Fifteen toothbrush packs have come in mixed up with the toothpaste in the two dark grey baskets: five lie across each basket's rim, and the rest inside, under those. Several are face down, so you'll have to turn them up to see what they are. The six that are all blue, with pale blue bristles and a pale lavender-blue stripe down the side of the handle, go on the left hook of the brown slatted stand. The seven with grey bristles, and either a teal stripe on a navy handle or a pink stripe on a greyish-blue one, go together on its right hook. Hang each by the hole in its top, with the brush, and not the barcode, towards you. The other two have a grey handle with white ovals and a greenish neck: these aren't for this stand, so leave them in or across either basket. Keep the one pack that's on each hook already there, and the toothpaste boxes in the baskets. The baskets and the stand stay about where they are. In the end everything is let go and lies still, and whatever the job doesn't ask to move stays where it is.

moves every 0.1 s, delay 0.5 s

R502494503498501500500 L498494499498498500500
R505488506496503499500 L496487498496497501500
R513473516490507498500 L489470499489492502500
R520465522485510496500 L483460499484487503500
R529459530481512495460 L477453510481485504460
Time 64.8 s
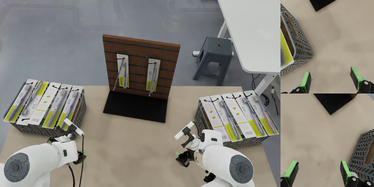C554 R555712338479583552577481561081e603606212 L442714337518585549585512448081e398607209

R532461533480512495460 L476455520480485504460
R538468532480512496460 L477467532481487504460
R540470529481512497460 L480473538483490504462
R545473525482512497469 L482479539486492504470
R547475524482512497478 L481479538487494504479
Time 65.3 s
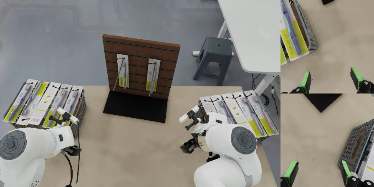C554 R561701344488591540584488554080e603606214 L436701336511593536591505460080e398608206

R549480523483511497487 L481481540489495503488
R549483522485510498500 L482484541491496502500
R544487519487508498500 L482487541493497502500
R540489516489507499500 L484488539494498501500
R526494511493504499500 L486491537495499501500
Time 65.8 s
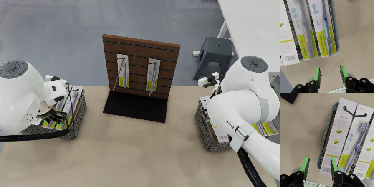C554 R582686359500600508593497536038e601608236 L424686352500600508597501478039e402609228

R517497508496502500500 L486493535496499501500
R505498502 L490496526
R501498501 L494497518498499500500
L498498507
L499498502
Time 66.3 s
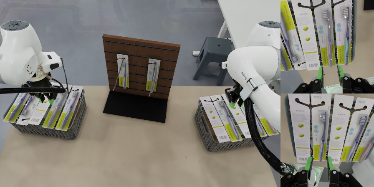C554 R606680369504599485598500520029e602619261 L414680371497600494599502484031e405620256

hold
hold
hold
hold
hold
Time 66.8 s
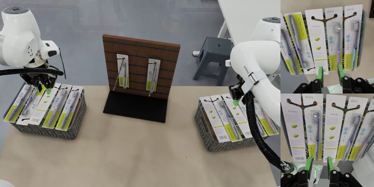C554 R608679370504598482598500519029e603622266 L410679381496599490599502485031e405633272

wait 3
R498507499
R497514499
R494526498
R493532497
R492535497
R493534497
R496527498
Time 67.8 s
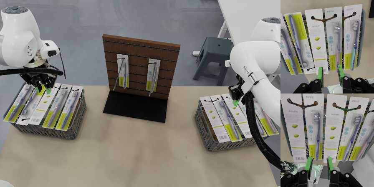C554 R608681370503598482598500519029e602622265 L410679381496599490599502485031e405633271

R498522498
R500514500
R499511500
R499504500501501500471
R499502500501501500471
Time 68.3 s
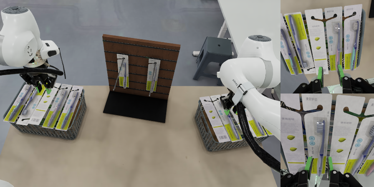C554 R605697369503598482598500519029e601621264 L410679381496599490599502485031e405633271

R499500500501500500473
R500500499500500500479
R500493499500500500479
R500486499500500500479
R494480498502501499490
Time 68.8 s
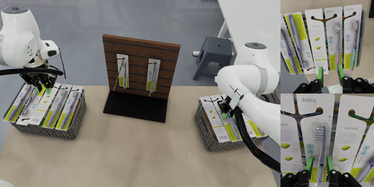C554 R605703369503598482598500519024e601621264 L410679381496599490599502485031e405633271

R489481497503502497490
R474481493507506493490
R464480492511508490490
R450478485517509487490
R444478482520511486490
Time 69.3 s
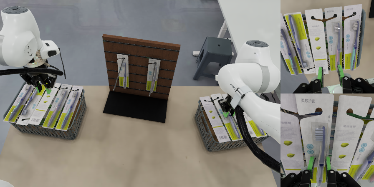C554 R604699369503598483598500518021e601620262 L410679381496599490599502485031e405633271

R439482479522510487490
R440484479523509488490
R441487480525506490490
R440489479526505491490
R439493478527503494490
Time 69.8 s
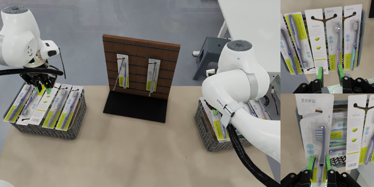C554 R586688365517599501599483504021e597613248 L410679381496599490599502485031e405633271

R438496480527501495490
R436501483528499498490
R435503487529498500490
R434508497528495503490
R434511506527494504490
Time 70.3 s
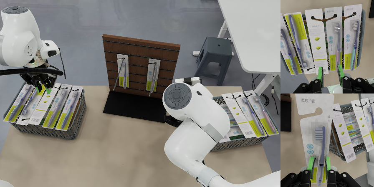C554 R554680353535585540594471480021e595607229 L410679381496599490599502485031e405633271

R438513519524493505490
R441511527521493505490
R455507531515493503490
R465505529510494502490
R480502520506497502490
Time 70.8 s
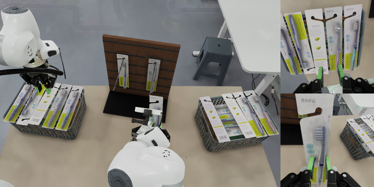C554 R519681345531556577595485472021e589608227 L410679381496599490599502485031e405633271

R487500514503498501490
R494500506
R497499502
hold
hold
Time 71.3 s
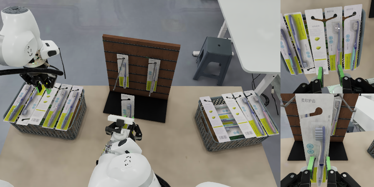C554 R495686357519534592598499481021e577614241 L410679381496599490599502485031e405633271

R492499500
R486499501
R477499504
R474500506
R475501511
R479503515500500501490
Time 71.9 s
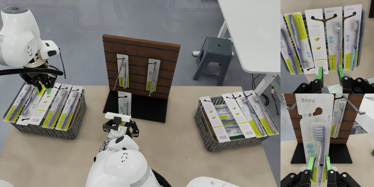C554 R493686360517533593598499482021e575616244 L410679381496599490599502485031e405633271

R489505517
R495504515
R499502509
R499501505
R499501504
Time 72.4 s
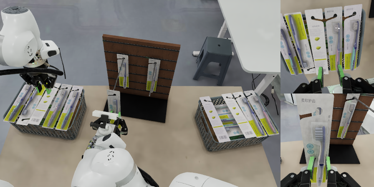C554 R482686363517533593598500482021e569621248 L410679381496599490599502485031e405633271

R500502505
R500502507
R500503507
R500503508
R500504508
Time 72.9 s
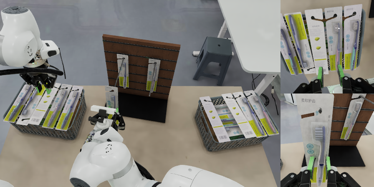C554 R480688368517533593598500482021e566624252 L410679381496599490599502485031e405633271

R501503510
R501503511
R502502516
R502501519502500500490
R503500523503500500490 L503508500501501499500
